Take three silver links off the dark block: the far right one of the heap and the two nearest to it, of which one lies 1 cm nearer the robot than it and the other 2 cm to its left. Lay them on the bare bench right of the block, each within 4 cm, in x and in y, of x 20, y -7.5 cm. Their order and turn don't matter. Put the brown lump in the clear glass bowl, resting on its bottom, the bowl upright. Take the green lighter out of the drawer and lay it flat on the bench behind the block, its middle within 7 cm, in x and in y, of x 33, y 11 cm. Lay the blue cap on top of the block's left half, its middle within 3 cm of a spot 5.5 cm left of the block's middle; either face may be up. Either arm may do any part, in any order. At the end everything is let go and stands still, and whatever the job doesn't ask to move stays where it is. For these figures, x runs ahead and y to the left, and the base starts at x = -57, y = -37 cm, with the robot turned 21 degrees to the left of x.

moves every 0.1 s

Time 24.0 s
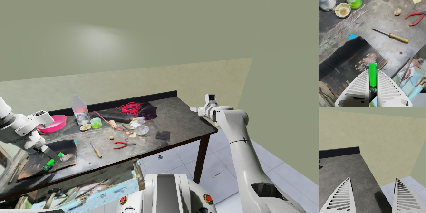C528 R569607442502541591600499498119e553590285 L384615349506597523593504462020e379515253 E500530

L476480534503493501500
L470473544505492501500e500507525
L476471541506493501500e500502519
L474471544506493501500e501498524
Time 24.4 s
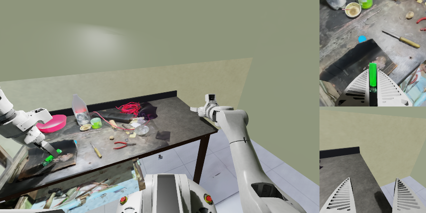C528 R569607442502541591600499498119e553590285 L378615355505598522595503468020e379518260 E500530

L472471546505492501500
L470470548505491501500e501490532
L475471541505493501500e501490525
L472471545505493501500e502493530
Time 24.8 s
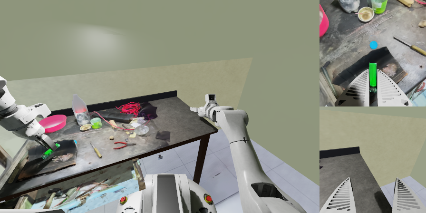C528 R569607442502541591600499498119e553590285 L369614364502598522597503476020e380517270 E500530

L470472549505492501500e505499535
L472474551505492501500e508500539
L488479535505496500500
L488489528502497500500
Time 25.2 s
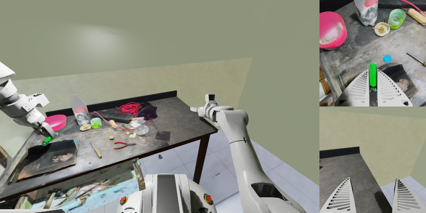C528 R569607442502541591600499498119e553590285 L360609377499597524599505485020e382517283 E500530

L479500527499495501500
L482497532500495500500
L487506528500496500500
L489516523499496501500
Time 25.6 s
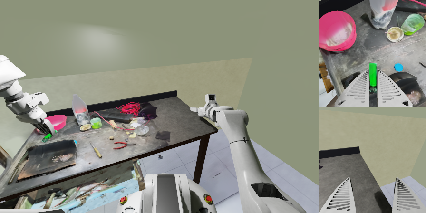C528 R569607442502541591600499498119e553590285 L352612386497598522600505492020e389517297 E500530

L493516515
L498514509
L497516503e506500508
L498518500e505500506
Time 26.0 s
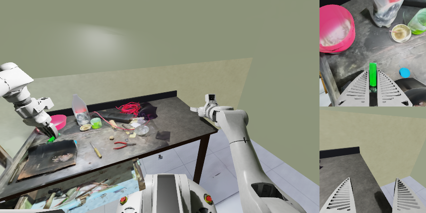C528 R569607442502541591600499498119e553590285 L352620389496598520600506493020e394518304 E500530

L497509503
L498508502
L500509501
L500509500500499500500
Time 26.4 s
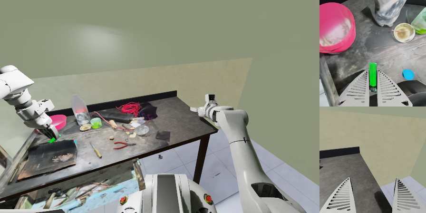C528 R569607442502541591600499498119e553590285 L351622390495598521600506493020e395519305 E500530

L500509500
L500509499
L499509499
L500506500
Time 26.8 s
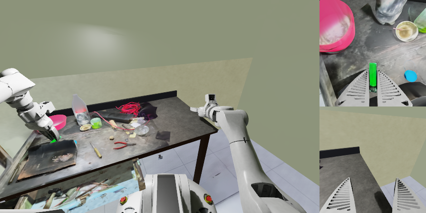C528 R569607442502541591600499498119e553590285 L351625390495598521600506494020e396520305 E500530

L500503500e504499504
Le504499504
L498497502
L498498501
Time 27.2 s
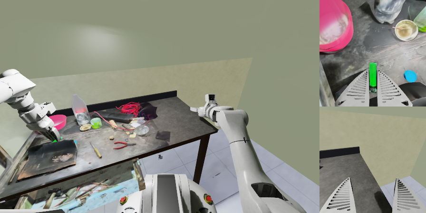C528 R569607442502541591600499498119e553590285 L352626390496598521600506494020e396520306 E500530

L498499501
L497500499
hold
hold
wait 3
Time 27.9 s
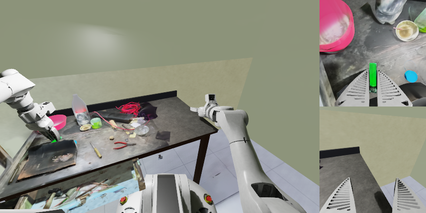C528 R569607442502541591600499498119e553590285 L351626390495598521600506494020e396519306 E500530

L501499500499500500530
L501499500499500500530
L501488502500500500518
L500479500
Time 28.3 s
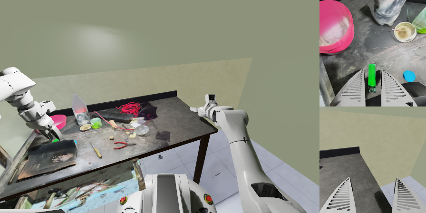C528 R569607442502541591600499498119e553590285 L352623390495598521600506493047e397518307 E500530

L502469499499498500500
L506465498497497500500
L518471498497497499500
L530478499497497499500
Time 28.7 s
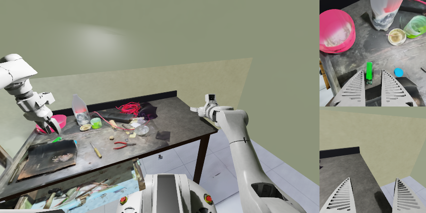C528 R569607442502541591600499498119e553590285 L356612389495598517600506496047e397512307 E500530

L523488496497497500500
L524495495497497500500
L531499493496497499500e512465506
L536491499498497500500
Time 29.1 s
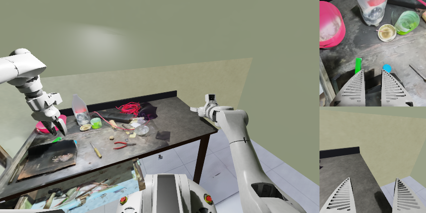C528 R569607442502541591600499498119e553590285 L366613386495599511600505498047e399507308 E500530

L536496500498496500500e517467508
L536502499498496500500e517477510
L527502500498496500500e513486508
L515506503
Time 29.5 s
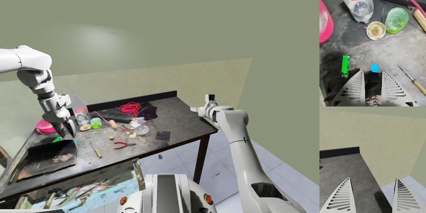C528 R569607442502541591600499498119e553590285 L377615385495600508600505502047e403501310 E500530

L504511502
L500514499
L501513500e509501508
L501510500e511499509
